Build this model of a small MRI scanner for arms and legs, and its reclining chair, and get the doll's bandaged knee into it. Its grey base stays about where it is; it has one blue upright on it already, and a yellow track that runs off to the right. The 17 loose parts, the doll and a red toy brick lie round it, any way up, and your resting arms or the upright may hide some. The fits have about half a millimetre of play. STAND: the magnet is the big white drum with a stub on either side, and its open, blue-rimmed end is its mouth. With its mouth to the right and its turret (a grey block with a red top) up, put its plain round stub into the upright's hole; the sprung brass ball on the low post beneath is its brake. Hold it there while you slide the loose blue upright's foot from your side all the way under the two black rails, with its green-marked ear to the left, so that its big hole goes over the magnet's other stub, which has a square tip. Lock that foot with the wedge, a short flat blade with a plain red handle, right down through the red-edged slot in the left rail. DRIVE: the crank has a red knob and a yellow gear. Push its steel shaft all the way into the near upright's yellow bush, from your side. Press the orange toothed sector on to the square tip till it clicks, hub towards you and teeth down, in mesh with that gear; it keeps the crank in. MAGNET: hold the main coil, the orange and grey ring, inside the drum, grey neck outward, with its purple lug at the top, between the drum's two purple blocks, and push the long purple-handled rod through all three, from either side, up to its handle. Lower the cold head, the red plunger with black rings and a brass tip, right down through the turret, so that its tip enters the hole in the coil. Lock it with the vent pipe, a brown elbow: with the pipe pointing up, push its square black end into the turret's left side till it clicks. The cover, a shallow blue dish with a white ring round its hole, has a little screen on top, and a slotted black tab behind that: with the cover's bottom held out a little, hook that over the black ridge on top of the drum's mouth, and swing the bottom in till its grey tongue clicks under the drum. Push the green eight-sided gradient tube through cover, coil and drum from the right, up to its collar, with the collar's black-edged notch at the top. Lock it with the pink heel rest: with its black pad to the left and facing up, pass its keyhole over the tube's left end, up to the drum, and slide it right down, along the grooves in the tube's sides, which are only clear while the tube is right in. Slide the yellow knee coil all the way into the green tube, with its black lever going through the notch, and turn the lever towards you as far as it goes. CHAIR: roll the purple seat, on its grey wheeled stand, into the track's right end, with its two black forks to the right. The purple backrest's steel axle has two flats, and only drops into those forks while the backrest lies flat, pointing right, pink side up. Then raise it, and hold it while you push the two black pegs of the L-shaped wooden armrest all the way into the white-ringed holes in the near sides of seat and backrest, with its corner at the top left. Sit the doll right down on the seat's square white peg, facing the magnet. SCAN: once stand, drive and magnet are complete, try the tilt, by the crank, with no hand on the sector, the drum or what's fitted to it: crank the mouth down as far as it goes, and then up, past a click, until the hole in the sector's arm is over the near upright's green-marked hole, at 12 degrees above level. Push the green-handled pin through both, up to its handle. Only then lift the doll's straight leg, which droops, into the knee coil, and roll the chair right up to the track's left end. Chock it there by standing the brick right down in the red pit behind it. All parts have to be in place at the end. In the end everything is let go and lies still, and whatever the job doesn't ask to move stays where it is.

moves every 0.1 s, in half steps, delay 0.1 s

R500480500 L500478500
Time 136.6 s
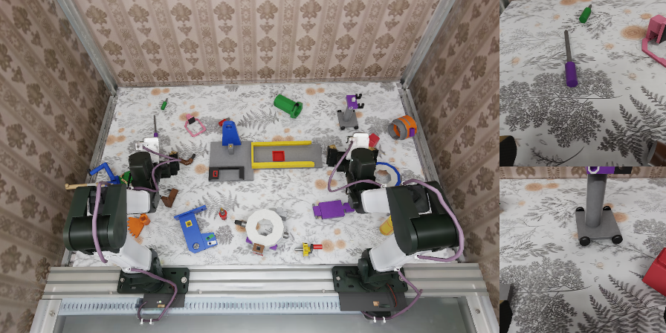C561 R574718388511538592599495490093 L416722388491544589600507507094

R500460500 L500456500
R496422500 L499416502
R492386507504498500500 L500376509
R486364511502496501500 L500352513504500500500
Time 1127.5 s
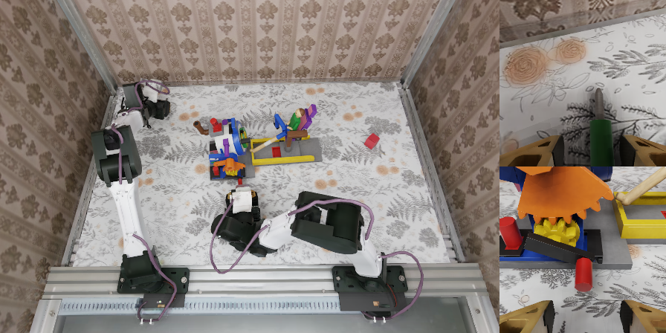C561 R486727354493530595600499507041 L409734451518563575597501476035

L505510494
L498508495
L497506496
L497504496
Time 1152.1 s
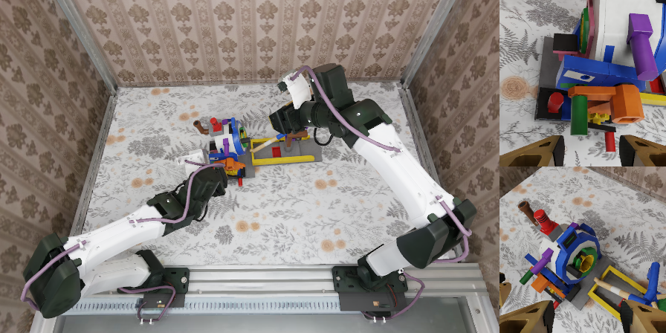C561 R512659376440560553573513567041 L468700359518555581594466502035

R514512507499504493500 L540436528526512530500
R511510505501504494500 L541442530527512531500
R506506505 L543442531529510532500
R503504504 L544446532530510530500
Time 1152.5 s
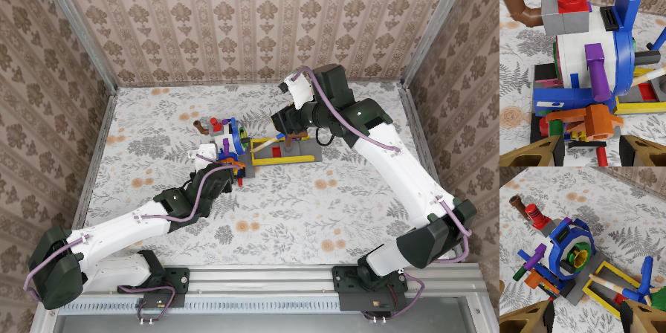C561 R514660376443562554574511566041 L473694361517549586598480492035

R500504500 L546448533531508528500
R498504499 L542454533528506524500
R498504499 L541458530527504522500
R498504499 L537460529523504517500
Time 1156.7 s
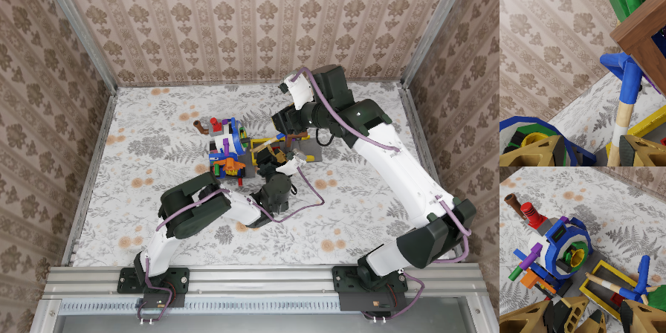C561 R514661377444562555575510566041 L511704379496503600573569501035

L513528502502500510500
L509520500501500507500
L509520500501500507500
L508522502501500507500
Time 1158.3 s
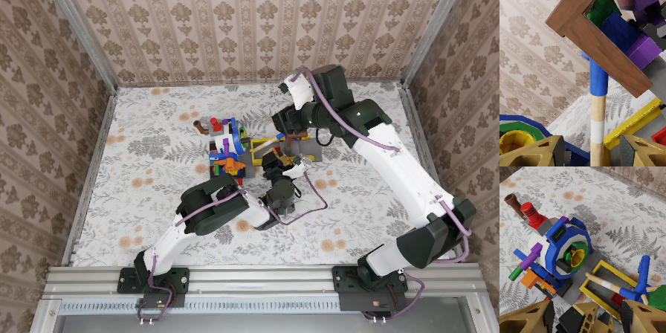C561 R514661377444562555575510566041 L514710381492500600567574506035

L503508499
L501508498
L501506498
L501508498
L501508498
L501506498
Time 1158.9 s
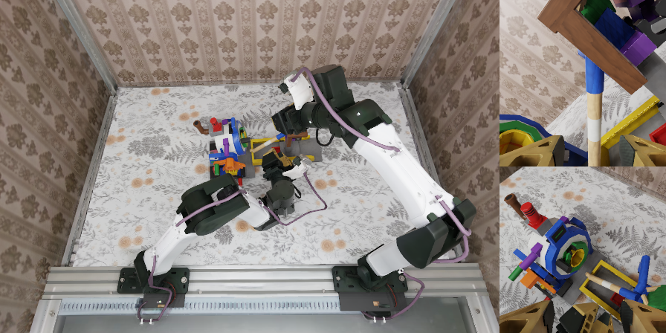C561 R514661377444562555575510566041 L514711381493500600567574505035

hold
hold
hold
hold
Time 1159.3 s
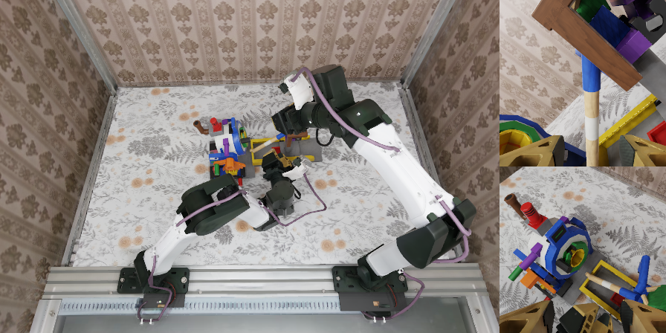C561 R514661377444562555575510566041 L514712381494500600566575504035

L496504518499498497500
L490508535
L489506550
L490502557
L494492550
L499486544503498495500
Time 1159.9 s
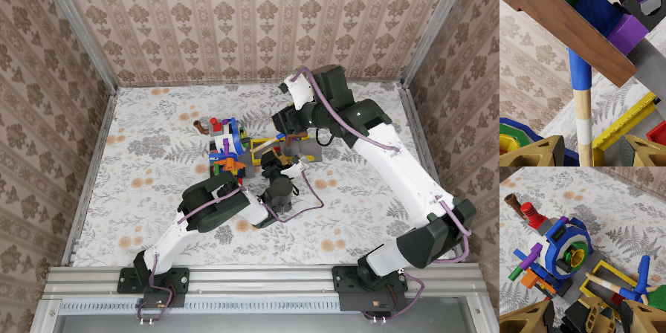C561 R514661377444562555575510566041 L513714385494501600565576503035

L503486537503500495500
L502488538
L497488539
L497486539501496494500
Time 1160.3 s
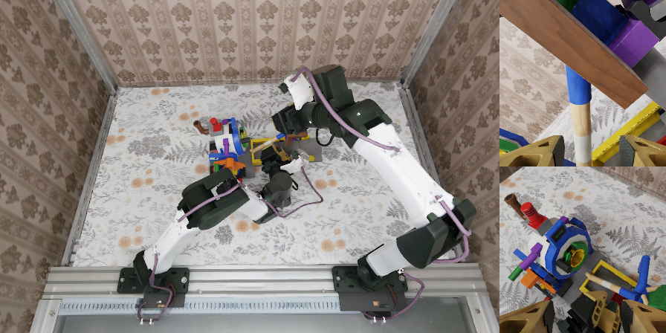C561 R514661377444562555575510566041 L513714388495501600566575502035

L496486536501496494500
L496486536503498495500
L495488533503498495500
L495490529502496496500
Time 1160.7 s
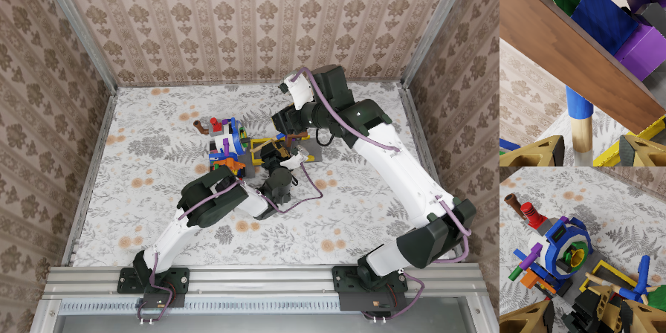C561 R514661377444562555575510566041 L513714391495501600566575502035

L498486523503496495500
L498484519503496495500
L498484519503496495500
L496484518503496495500
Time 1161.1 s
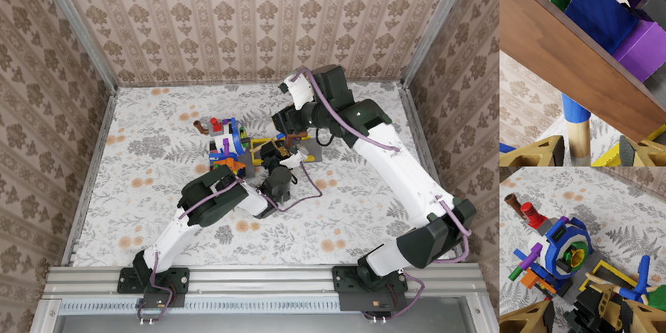C561 R514661377444562555575510566041 L513714392496501600566575502035

L496484518503496495500
L495488515502496496500
L495494511
L497498505
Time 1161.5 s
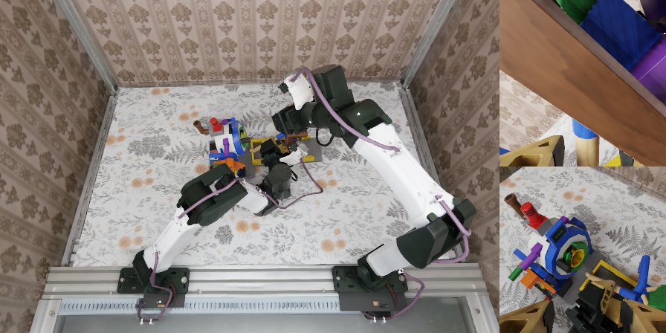C561 R514661377444562555575510566041 L513713394494500600567574504035

hold
hold
hold
L500500500500500500495
L500500500501500498495
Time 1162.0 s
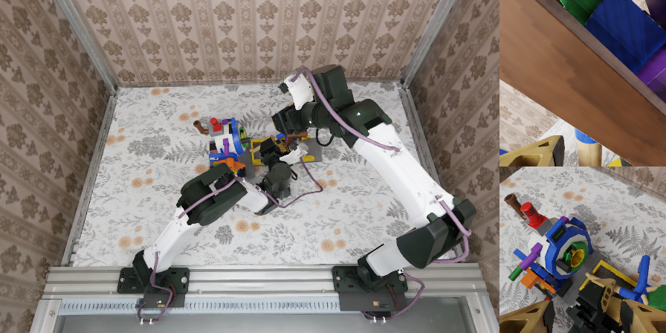C561 R514661377444562555575510566041 L513713394494501600567574504034

L501500498500500500495
L501500498500500500495
L500500500500500500495
L500498500500500500495
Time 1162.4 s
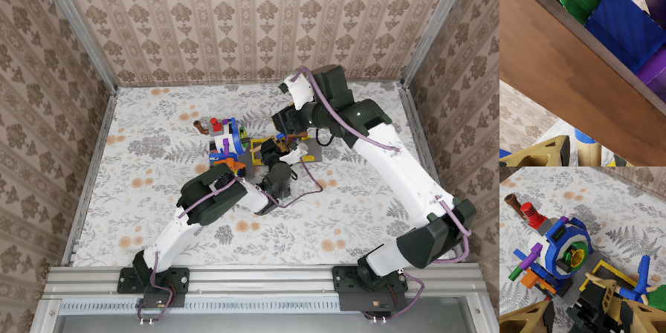C561 R514661377444562555575510566041 L513713394494501600567574504027

L500498500500500500495
L500500500500500500495
L500500500500500500495
L500498500500500500495
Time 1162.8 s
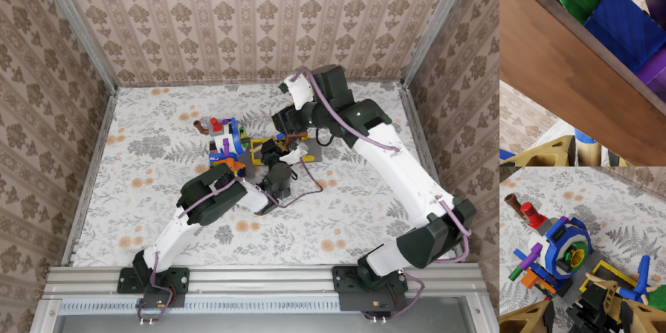C561 R514661377444562555575510566041 L513713394494501600567574504021

L500500500500500500495
L500500500500500500495
L500500500500500500495
L501500498500500500495
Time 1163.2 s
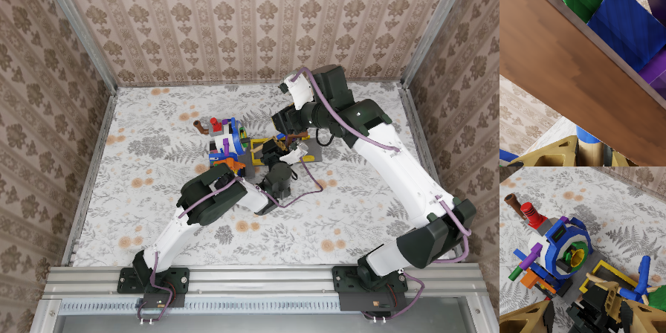C561 R514661377444562555575510566041 L513713394494500600567574504014

L499500497500500500495
L499500497500500500495
L498502499500500500495
L498500499500500500508
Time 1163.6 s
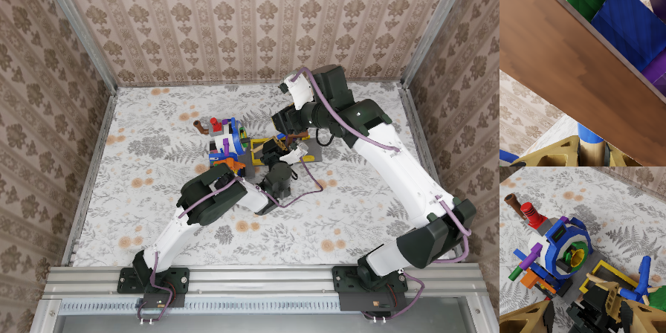C561 R514661377444562555575510566041 L513713394494500600567574504013

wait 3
L504500497500500504500
L509498495498502508500
L511496496498502513500
L510494498499502515500
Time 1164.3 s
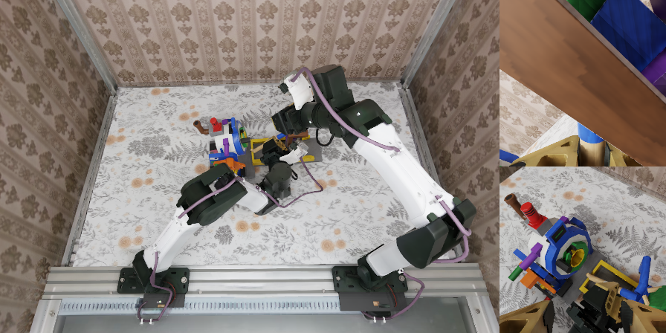C561 R514661377444562555575510566041 L513713394494500600567574504013

L509492500498500519500
L511492501500500520500
L513492500499500521500
L513492500498500523500
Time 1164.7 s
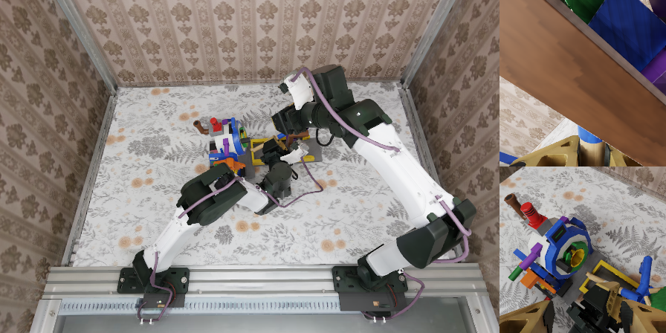C561 R514661377444562555575510566041 L513712395494500600564577504013

L513494500498500523500
L513494500498500523500
L516494499496500522500
L516494499496500522500
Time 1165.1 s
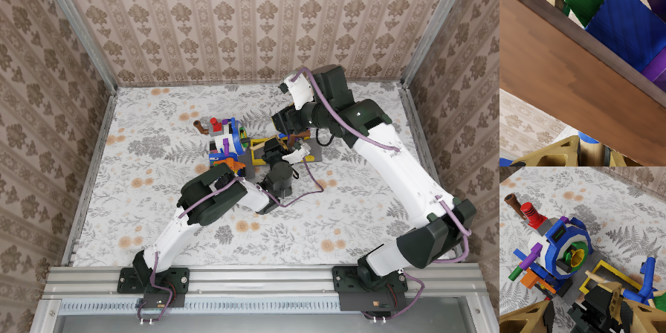C561 R514661377444562555575510566041 L514711395494500600558582503013

L516494499496500522500
L513494500498500523500
L512494499498498523500
L513494500498498523500
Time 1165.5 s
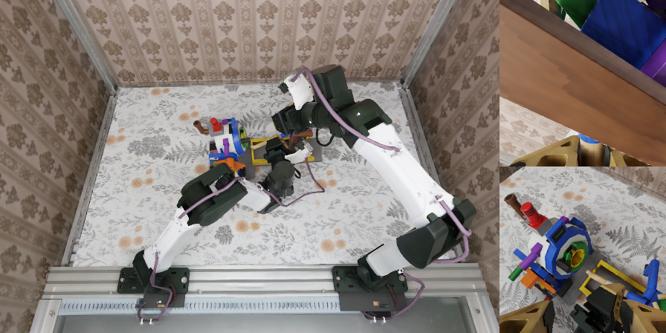C561 R514661377444562555575510566041 L515711395494500600553585503013

L514496498496498522500
L514496498496498522500
L512496497497498521500
L512496499499498521500
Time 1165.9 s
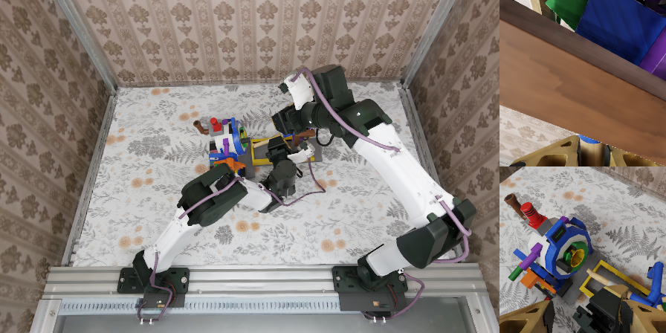C561 R514661377444562555575510566041 L517710395495500600547588502013

L510496498499498521500
L510496498498498523500
L508496497496498522500
L507496499496500522500
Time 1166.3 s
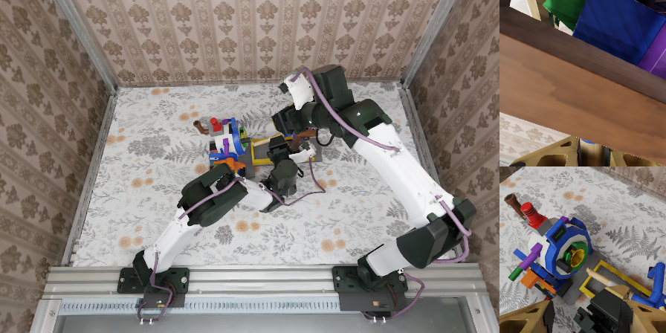C561 R514661377444562555575510566041 L517709395494500600541591502013

L504496500496500522500
L501494503497498525500
L501494503497498521500
L502496501496498518500
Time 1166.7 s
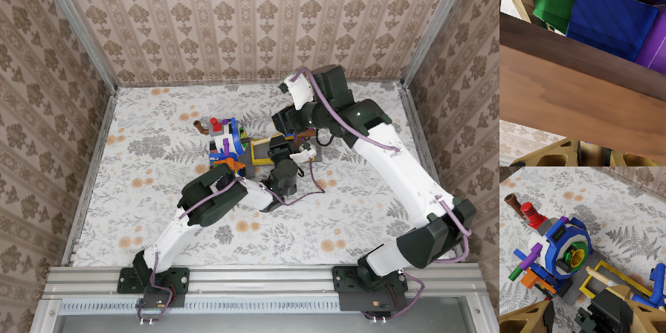C561 R514661377444562555575510566041 L517709395494500600536593502013

L503496499497500516500
L503498499496500514500
L502496501496500514500
L503498499496500514500
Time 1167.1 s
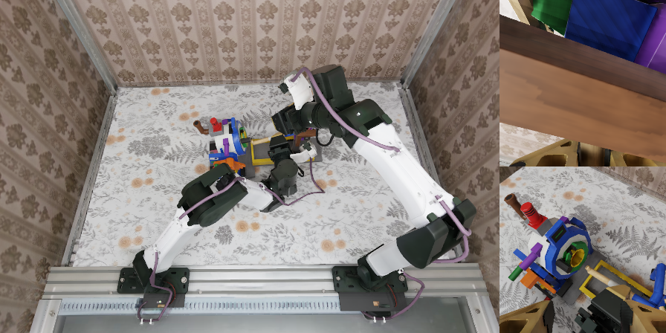C561 R514661377444562555575510566041 L517709395493500600535594502013

L502498501496500514500
L502496501498500510500
L502498501498500508500
hold
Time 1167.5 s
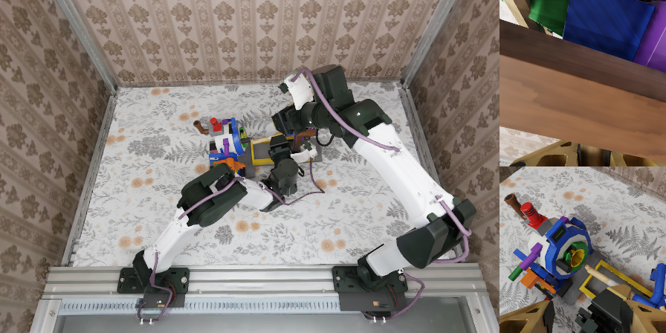C561 R514661377444562555575510566041 L517708395493500600531595502013

hold
hold
hold
hold
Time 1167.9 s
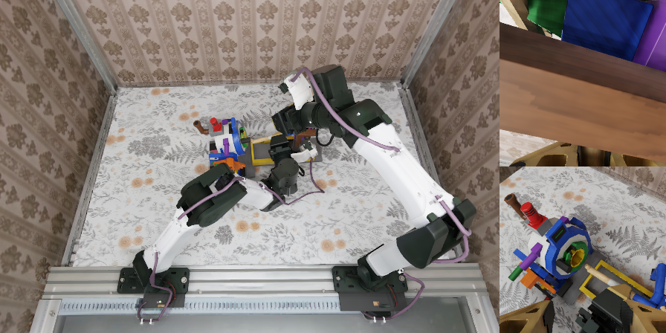C561 R514661377444562555575510566041 L517708395493500600530596502013

L504500497499500502500
L505498494499502506500
L504496495498500508500
L504494495499500511500
L505494494499500511500
L505494494499502511500
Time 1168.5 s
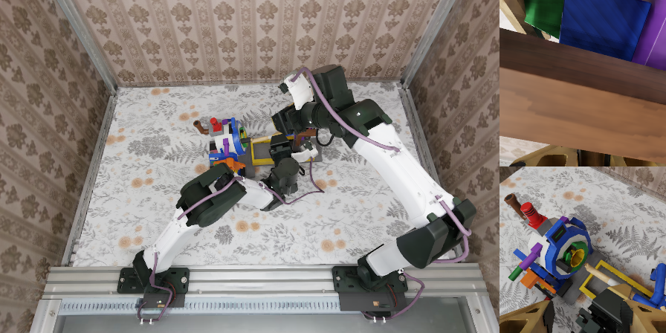C561 R514661377444562555575510566041 L517708395492501600526597501013

L505494494499502511500
L505496494499500511500
L503496493499500511500
L503496493499500511500
